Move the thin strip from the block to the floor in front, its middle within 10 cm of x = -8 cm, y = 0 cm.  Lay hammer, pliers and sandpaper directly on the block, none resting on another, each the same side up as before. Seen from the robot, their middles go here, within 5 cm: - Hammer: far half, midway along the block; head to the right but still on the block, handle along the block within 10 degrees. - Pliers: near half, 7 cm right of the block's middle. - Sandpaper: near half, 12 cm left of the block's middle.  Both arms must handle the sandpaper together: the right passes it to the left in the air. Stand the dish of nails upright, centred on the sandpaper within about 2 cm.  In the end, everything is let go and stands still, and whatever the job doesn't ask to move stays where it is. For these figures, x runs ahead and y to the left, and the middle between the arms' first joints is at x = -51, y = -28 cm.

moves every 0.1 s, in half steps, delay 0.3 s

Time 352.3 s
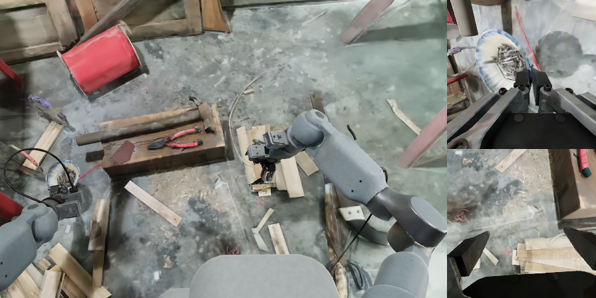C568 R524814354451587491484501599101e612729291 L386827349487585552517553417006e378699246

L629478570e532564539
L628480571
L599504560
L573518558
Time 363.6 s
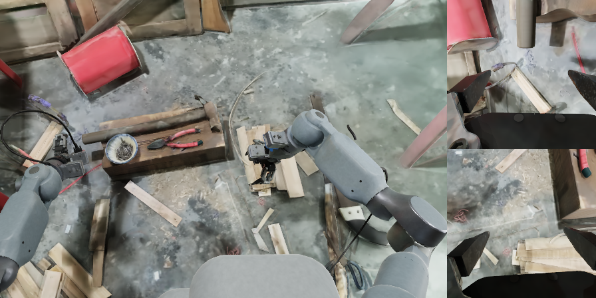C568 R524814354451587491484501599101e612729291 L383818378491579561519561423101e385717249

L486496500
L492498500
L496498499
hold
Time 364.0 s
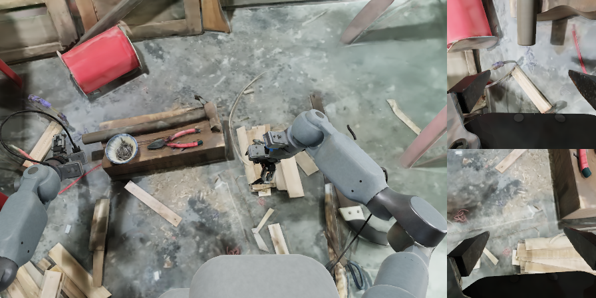C568 R524814354451587491484501599101e612729291 L381818378490579561519562424101e385717248

hold
hold
hold
hold
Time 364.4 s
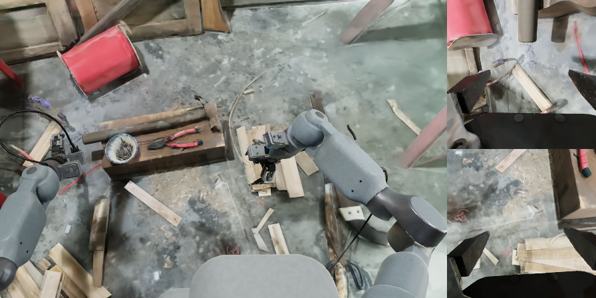C568 R524814354451587491484501599101e612729291 L380817378489579561519562424101e385717248

hold
hold
hold
hold
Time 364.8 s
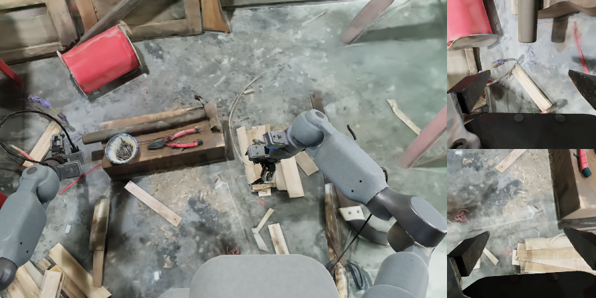C568 R524814354451587491484501599101e612729291 L381817378489579561519562424101e385717248

hold
hold
hold
hold
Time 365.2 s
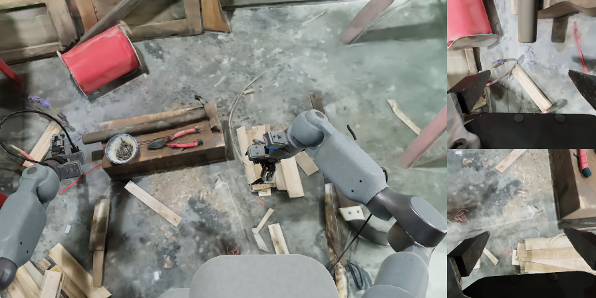C568 R524814354451587491484501599101e612729291 L381817378489579561519562424101e385717248

hold
hold
hold
hold
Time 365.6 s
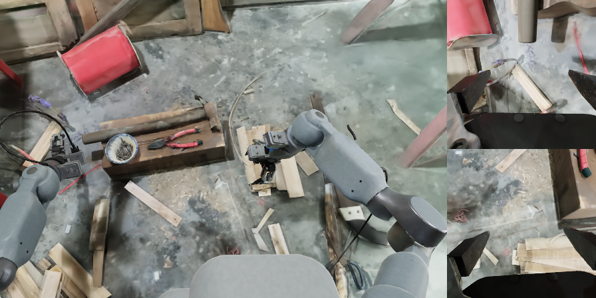C568 R524814354451587491484501599101e612729291 L381817378489579561519562424101e385717248

done
